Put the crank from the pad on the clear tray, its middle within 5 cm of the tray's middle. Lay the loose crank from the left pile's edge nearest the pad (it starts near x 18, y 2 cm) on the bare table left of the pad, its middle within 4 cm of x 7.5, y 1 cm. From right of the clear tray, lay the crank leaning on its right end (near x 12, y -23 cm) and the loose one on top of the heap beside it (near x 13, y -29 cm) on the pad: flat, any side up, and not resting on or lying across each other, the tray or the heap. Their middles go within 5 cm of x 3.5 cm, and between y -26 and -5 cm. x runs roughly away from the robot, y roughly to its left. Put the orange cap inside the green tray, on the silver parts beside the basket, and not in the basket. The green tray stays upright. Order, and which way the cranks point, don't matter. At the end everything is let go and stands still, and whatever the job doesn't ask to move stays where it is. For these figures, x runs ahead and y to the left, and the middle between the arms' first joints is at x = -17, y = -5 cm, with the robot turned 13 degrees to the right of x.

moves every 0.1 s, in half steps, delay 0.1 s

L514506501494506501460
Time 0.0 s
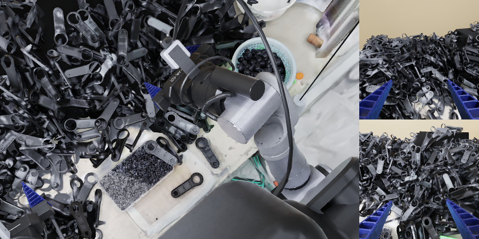C574 R493725345438558553564499577104e569722272 L409726273448527581584501554103e484719165

L530512504490512502460
L560526508483524504460
L583538509476534504464e445474447
L600544510469542503476e430472453
L610546511466546506490
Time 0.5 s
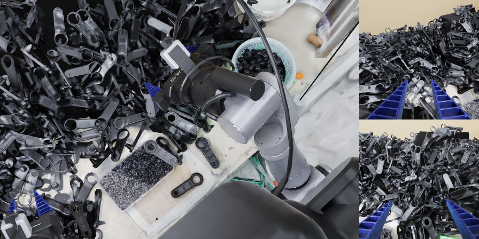C574 R493725345438558553564499577104e569722272 L425734275467542585594512531036e476716159

L614544516468546507500
L615546515466548506500
L615544515468548504500
L612544515468546507500
L614544513468548507500
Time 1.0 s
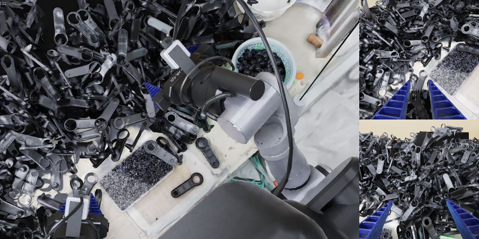C574 R493725345438558553564499577104e569722272 L455747278498566575597520485035e461715165

L611546514466548506500
L612546515466546506500
L612544515469546506500
L615546512466548506500
L610548511466548506500
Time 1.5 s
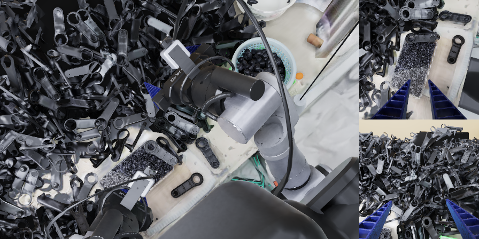C574 R493725345438558553564499577104e569722272 L484760280521586547580513441035e455717189

L599544512469544506500
L589542509471538507500e505478613
L565528507481528505500e494472586
L537520505488520505500
L516510503493508502500
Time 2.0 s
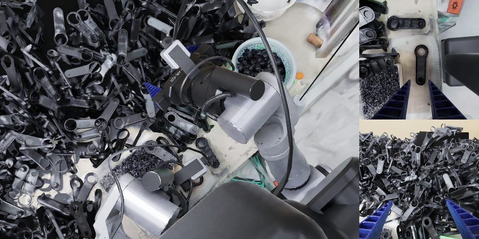C574 R493725345438558553564499577104e569722272 L504769282527594520558501419035e456714212

L507502501e495492512
Le491494505
hold
hold
hold
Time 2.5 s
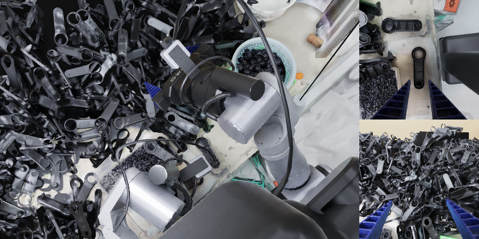C574 R493725345438558553564499577104e569722272 L505769282527594519557500418035e456713216

L505510504
L509520508499502502500
L511530509e495490519
L511536512e493488518
L505534507
L506526505
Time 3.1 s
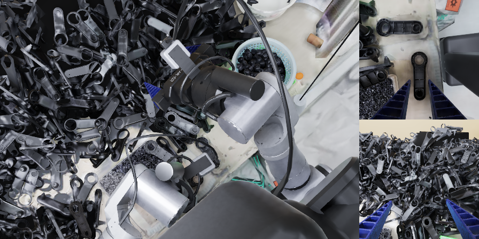C574 R493725345438558553564499577104e569722272 L507776284527595518557499418035e456711218

L506520505
L506520502e494492511
L504514501e490490510
L497504500
hold
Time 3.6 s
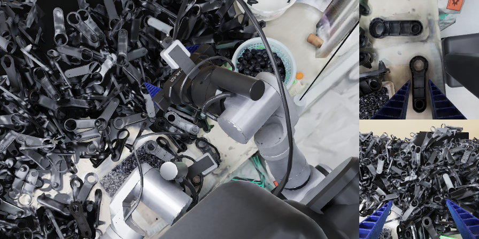C574 R493725345438558553564499577104e569722272 L508780285527595518557500418035e456711219

hold
hold
hold
R499504504502502501460 L500500500500502500465
R497510510502502501460 L500500500500502500465
R493520515502504504460e529496511 L500500500500500500477
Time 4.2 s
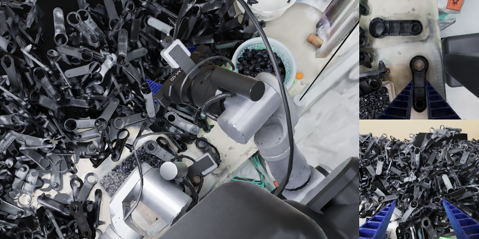C574 R492726346438557554565499576071e570722272 L508779285527595518556500417024e455710220

R491524521503506505468e540494515 L500500500500500500477
R492534525504508501480 L500488500500500500477e483484512
R488534527505508504493 L500476500e477480515
R491534526505510507500e523496503 L495452503
R499536530505510507500e532494511 L494436501
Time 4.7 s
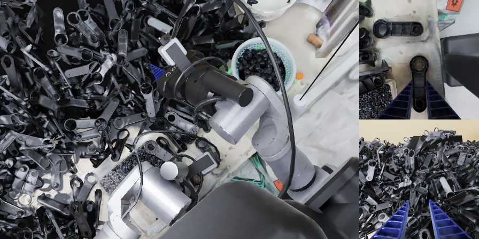C574 R490732353440550562571500570039e574721272 L508775284527595517556499417024e452707221

R509536530505510504500 L464448509
R516534531503516503500 L437472510
R524528528502520501500e508498499 L417490509
R531524525500520500500e518496510 L420492509
R535520521501516498500 L419494511
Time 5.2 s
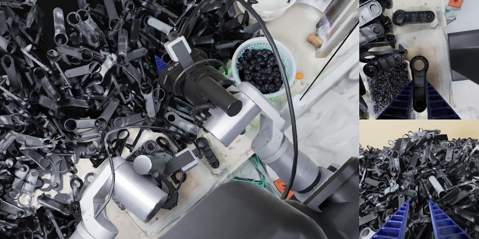C574 R495739361448547572581499559039e578721271 L493768286527595517556499417024e444703219

R536518519500516500500 L419494511
R540516520499518502500e517496501 L421502510
R542514522502518501500e522494508 L423512509501498498490
R537512518501514498500 L451528506
R528514513500512500500 L477540502
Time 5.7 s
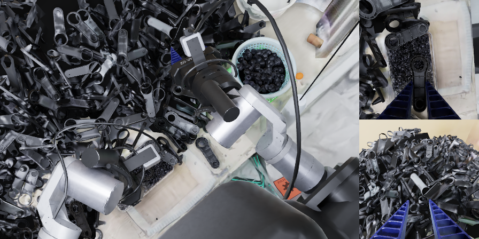C574 R504742366459546579589499546039e582720272 L474770288527594519556500417024e437700215

R524508512500510500500 L498538499
R519508508500508500500e517494517 L500530497
R511504506e519492521 L503516500
R502504501 L501506498
hold
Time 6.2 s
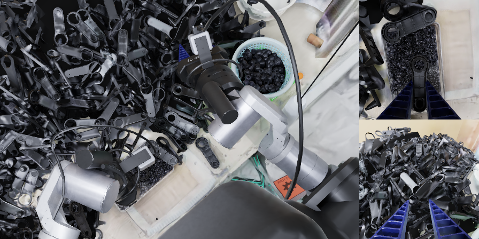C574 R508744368464546581591499541039e583719273 L474776288528594518557499418024e438701214

hold
hold
R510502503498502499500 L503500500500500500522
R521502507500502497495 L501500498500500500522
R538502513498504496500 L500488497500500500518
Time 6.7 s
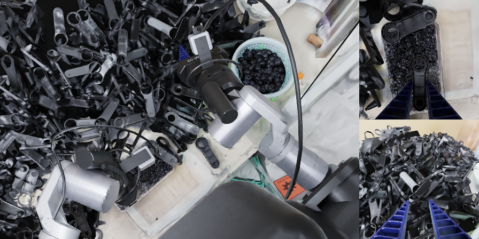C574 R510744369465546581591499540037e585719273 L474776288527594518556500417041e438701214

R553504518499506494500e533488514 L497478497
R572504526499508492500e539484512 L487454494
R582506526498510490500 L481436492
R594504531498512490500 L476444491504482508500
R600506533498512490500 L475460490504466517500
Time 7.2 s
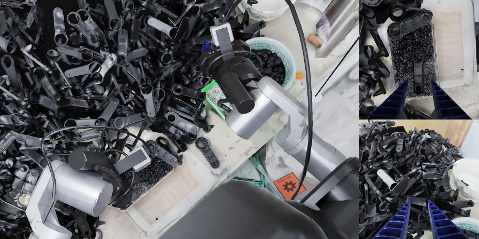C574 R527746374474550582594493534035e593715275 L470765286524595520562501421044e435699212

R603506536499512489500 L477474484503462521500
R604508534497512487500 L476480482504458524500
R603510533497512487500 L475484480502458523500
R604510531497514487500 L478486479502458523500
R604514521494508485500 L475490480501456524500
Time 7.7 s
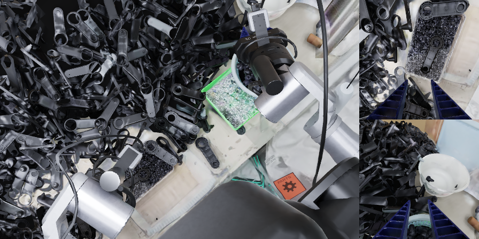C574 R553748383488554583596484523035e604708277 L462760282493596526586519452044e435699212

R605518514491504485500 L475492480502458523500e507494526
R607524500482492480500 L474494481504456524500e504488529
R603530489474482476500 L469494485504456524500
R603532479473478473500 L474498484503456521500
R596538468473478473500e554424511 L473500483505454522500
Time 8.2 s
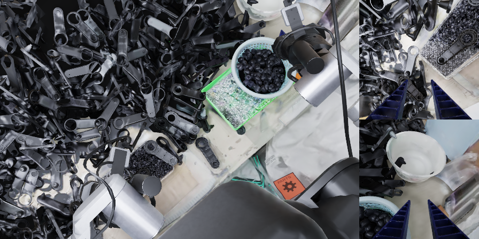C574 R578755382491570571588472538035e618693281 L456759276465592520593537492044e438697219

R568542455466470485500e547416515 L467498486505456525500
R541538451462462499500 L466500488505456525500
R528534450465464502500 L469502487505456522500
R523538447466466503500 L467502486505456522500
R512534451471470504500 L471502489503462521500e527466546
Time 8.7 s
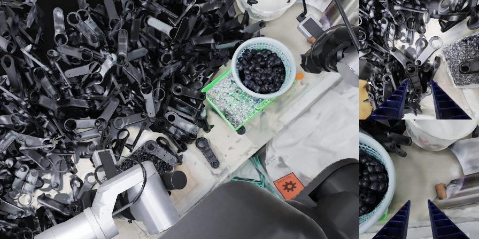C574 R586765368474588539568488572035e627675287 L448760272443582504579553532044e440685234

R513526462476478501500 L475502490505468519500e526476537
R504518473483484502500 L481500495504476514500
R503512484489490501500 L488500495501484508500
R502508491494496501500 L493498499502492504500
Le502486510
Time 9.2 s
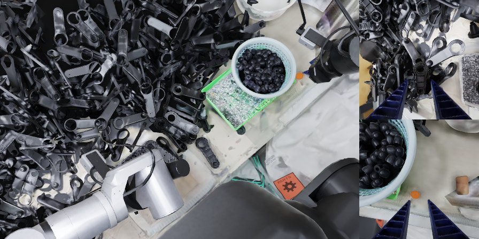C574 R588769362469592523558499581035e626672292 L445761270435576494565560547044e444682240

Le501486508
L497496503
hold
hold
hold
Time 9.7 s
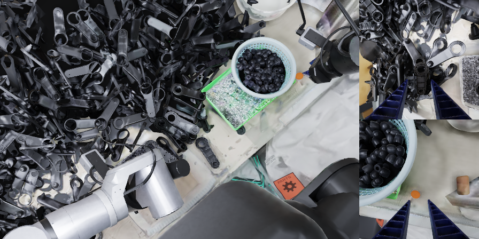C574 R588769362469592523558499581035e625673292 L444761270435576494565560547044e444680241

R498512499 L494510501
R495522496 L489518501500504500500
R494532495 L482526500
R494536498 L477532499500504500500e495482506
R496530499 L478526498e497476510
R497524500 L476514501
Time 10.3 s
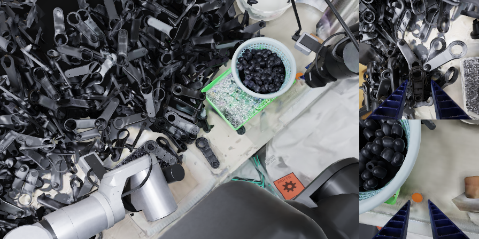C574 R587777361469592523558499581035e624677292 L441767270435576497567559545044e444680241

R497520500 L482514500
R498520499 L484514500
R500510500 L491510498
L496504499
hold
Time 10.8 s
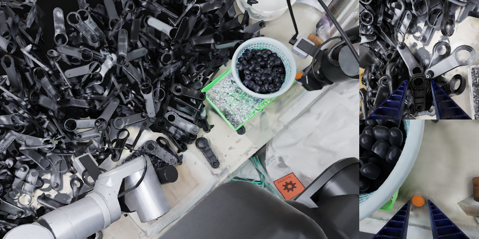C574 R586780361469592523558500581035e622680292 L438769270435576496567559545044e444679241

hold
R500500503500500500466 L498500499500500500460
R500500503500500500466 L498500499500500500460
R500500500500500500480 L500502500500500500466
R500500497500500500480 L500500500500500500466
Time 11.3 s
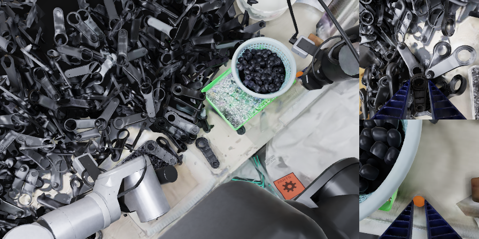C574 R586780361469592523558499581021e622680292 L438769270435576496567559545034e443679241

R500500497500500500480 L500500500500500500466
hold
hold
R503488503 L504490501
R505478504 L512480502
R506456508 L526460500
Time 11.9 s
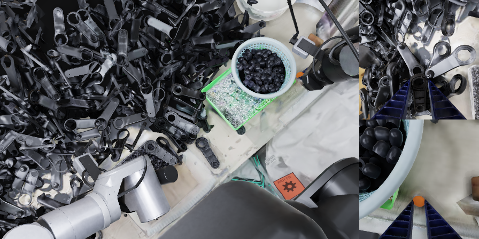C574 R587778361469592523558499581021e624678291 L439768270435576496567560545034e442677241

R507442511 L538448501
R506440531515516497490 L550460490503494474490e476446501
R503446544531532494490 L556480479502486450490e445440475
R493452546538536495490 L546494476501482446490
R487454554541538495490 L553512474502482444490
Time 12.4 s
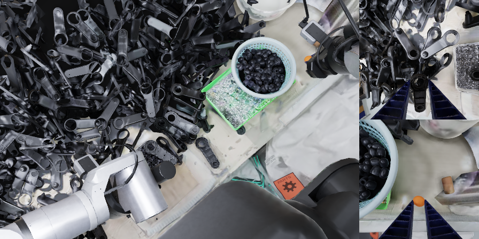C574 R589765370480587545573483566021e626675288 L450761266459591492576539552034e435670236

R472456550541540498490 L550532471500482443490
R459456547541542500490 L546542473500482443490
R428456534538536513490 L536544478500482450490
R404460522535532524490 L527542483500484456490
R399470494525522523490 L516540490499490476490
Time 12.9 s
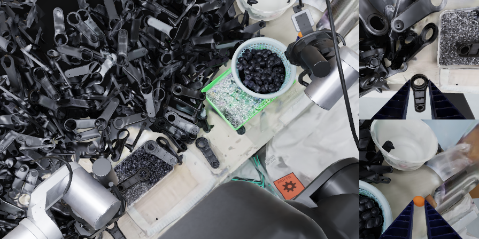C574 R579754380500565576592470525021e619694278 L462772260507599490578501563034e425674222

R396480472518512522490 L505540494499496494490
R411490447506502518490e459548456 L508532499
R419498428496492515490 L503528497
R430498424495488512490 L500514500
R432502423495488512490
